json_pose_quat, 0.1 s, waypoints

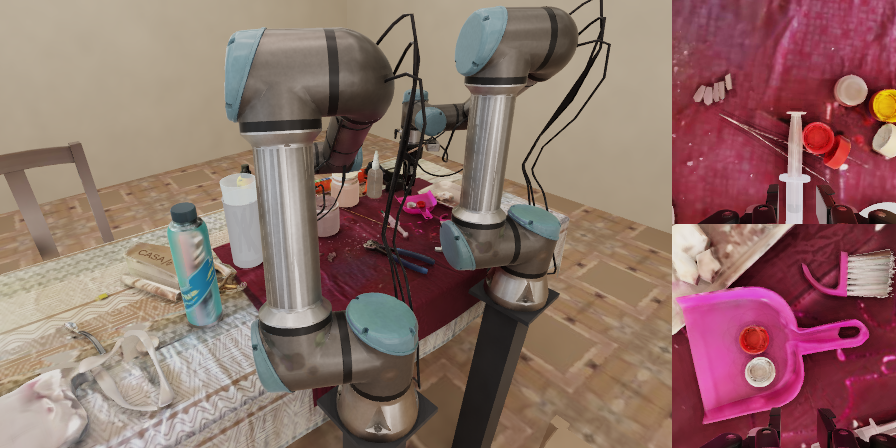R 470 -369 94, 0 0 -100, -74 68 0, 30. L 516 84 71, 0 -1 -100, -7 100 -1, 31. Camera -324 626 688, 66 -56 -50, -65 -76 0
{"right": {"position": [0.470, -0.369, 0.094], "rotation": [0.001, 0.403, -0.915, -0.001], "gripper": 0.030}, "left": {"position": [0.516, 0.084, 0.071], "rotation": [0.002, 0.033, -0.999, 0.003], "gripper": 0.031}}

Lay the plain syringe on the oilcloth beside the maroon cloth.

{"right": {"position": [0.469, -0.369, 0.094], "rotation": [0.001, 0.401, -0.916, -0.002]}, "left": {"position": [0.520, 0.083, 0.072], "rotation": [0.000, 0.036, -0.999, 0.002]}}
